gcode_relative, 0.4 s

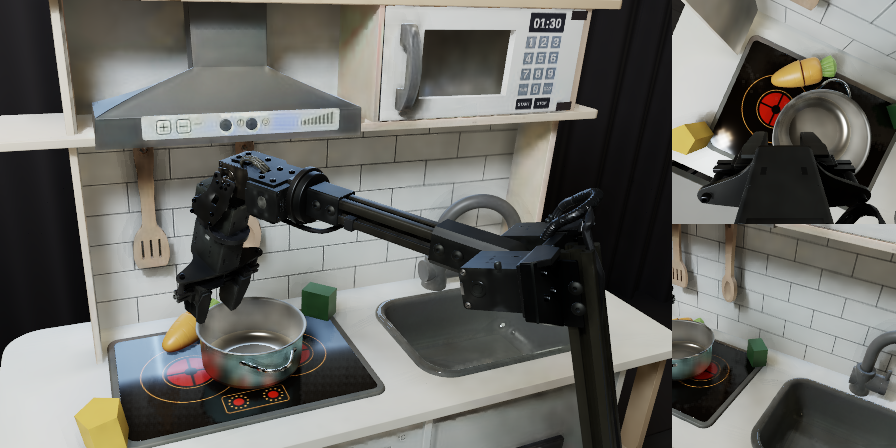R 367 191 163, 30 11 -95, 36 -93 1, 30. Camera -185 331 480, 83 -42 -38, -44 -90 4

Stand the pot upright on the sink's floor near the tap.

G91 G1 X1.8 Y1.4 Z-4.4
